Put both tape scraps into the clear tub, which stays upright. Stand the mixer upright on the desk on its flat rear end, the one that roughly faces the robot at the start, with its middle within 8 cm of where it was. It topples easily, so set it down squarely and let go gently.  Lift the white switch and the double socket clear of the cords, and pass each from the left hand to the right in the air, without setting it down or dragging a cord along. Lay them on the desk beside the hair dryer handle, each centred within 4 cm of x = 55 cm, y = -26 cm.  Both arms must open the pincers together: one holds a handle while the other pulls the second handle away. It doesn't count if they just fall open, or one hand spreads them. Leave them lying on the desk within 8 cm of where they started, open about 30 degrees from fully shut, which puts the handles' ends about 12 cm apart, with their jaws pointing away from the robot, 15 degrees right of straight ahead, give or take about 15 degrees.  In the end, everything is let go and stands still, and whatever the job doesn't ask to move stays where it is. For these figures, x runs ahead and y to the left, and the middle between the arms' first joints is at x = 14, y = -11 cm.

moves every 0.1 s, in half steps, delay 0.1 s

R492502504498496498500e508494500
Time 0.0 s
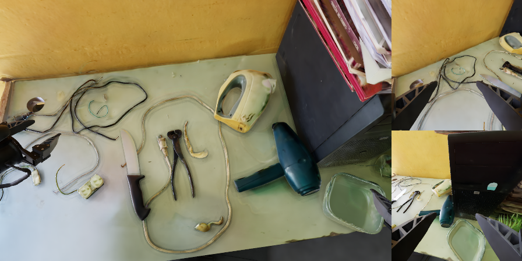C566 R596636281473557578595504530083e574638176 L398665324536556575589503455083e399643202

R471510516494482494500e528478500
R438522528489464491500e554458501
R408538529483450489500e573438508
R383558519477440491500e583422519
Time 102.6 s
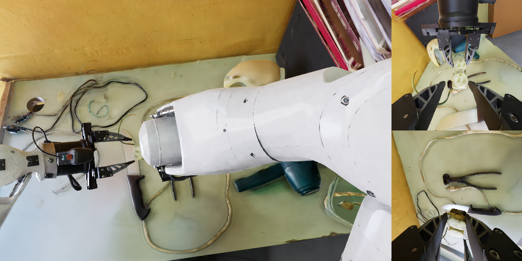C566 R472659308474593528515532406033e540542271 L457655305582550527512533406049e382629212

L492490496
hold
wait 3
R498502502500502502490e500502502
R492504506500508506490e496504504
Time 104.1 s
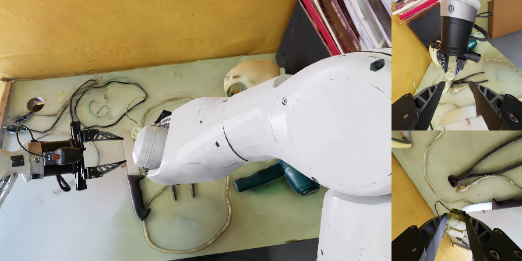C566 R471665321479585549467541415033e532549276 L455652304582550528512533406049e382628209

R557534521510552493490e469532516
R569534510509550487490e469532514
R574530500509548483490e471530512
R576524490507542482490e475528510
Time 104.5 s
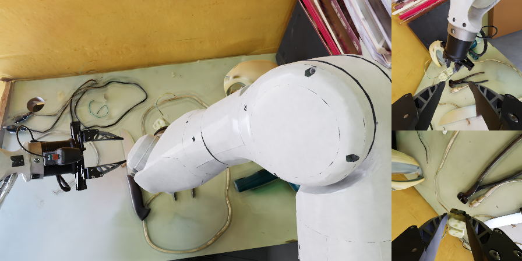C566 R484671325505581559441550437033e526555279 L455652304582550528512533406049e382628209

R569518482507536482490e478524507
R559514481505530484490e480520505
R543512479503522488490e484516505
R527506488502512492490e492510502
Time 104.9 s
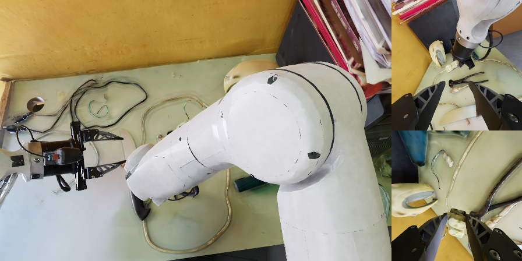C566 R497673322530576558433560456033e522559280 L455652304582550528512533406049e382628209

R510504493e496504502
R504502498
hold
hold
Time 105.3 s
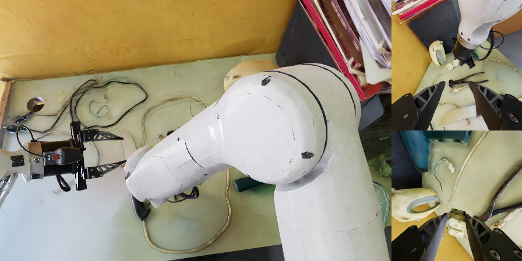C566 R499674321534575557433562458033e521560280 L455652304582550528512533406049e382628209

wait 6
R500500504502506502490e500504502
R505502516505520510490e504508506
R510504531509538519490e511516511
R521504547513558525490e519524517
R533508552518574529490e523534521
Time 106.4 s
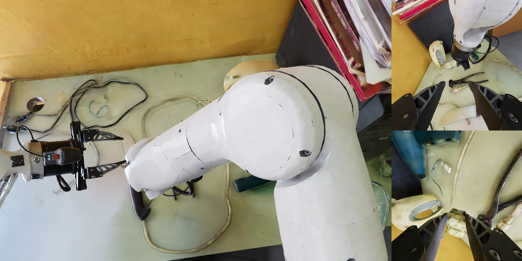C566 R501675324538576553421556476033e523562282 L455652304582550528512533406049e382628209

R547512553520588531490e527540522
R561518545520598531490e529544522
R568524534520606529490e531548522
R571530516517610523490e531552520
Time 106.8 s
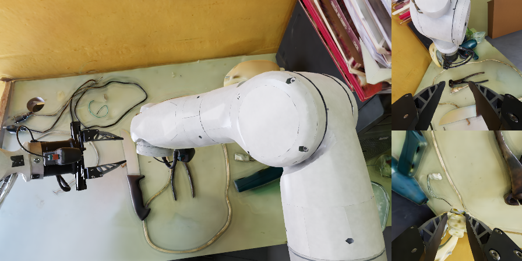C566 R512678333551579534416537540033e528570286 L455652304582550528512533406049e382628209

R568532502513610519490e531554518
R559534489509606518490e531552514
R549532485507600514490e529548510
R535530482505588510490e523546509
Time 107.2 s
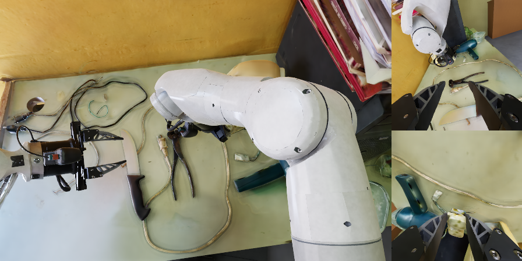C566 R525684331552585498467522592033e534580290 L455652304582550528512533406049e382628209

R523526485502572508490e520538505
R515518487500552506490e516528503
R510510495500530504490e510516501
R504504500500512502490e504508500
